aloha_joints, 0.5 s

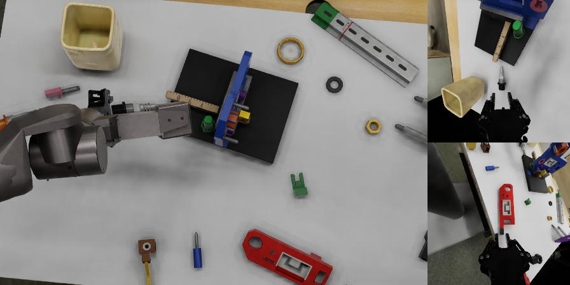R joints -35 76 -51 -121 -2 16 -23, 130 -208 30, 48 36 -80, 87 -32 37, 20. L joints -49 49 89 -108 -20 62 -9, 393 188 56, 39 0 -92, -90 -21 -38, 35. Camera 149 -7 1087, 20 2 -98, 10 -99 0
[-0.849, 0.862, 1.561, -1.882, -0.347, 1.086, -0.150, 0.50, -0.618, 1.328, -0.894, -2.119, -0.031, 0.276, -0.399, 0.29]

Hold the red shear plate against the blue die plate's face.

[-0.849, 0.862, 1.561, -1.882, -0.347, 1.086, -0.150, 0.52, -0.583, 1.270, -0.893, -2.076, -0.052, 0.283, -0.354, 0.29]
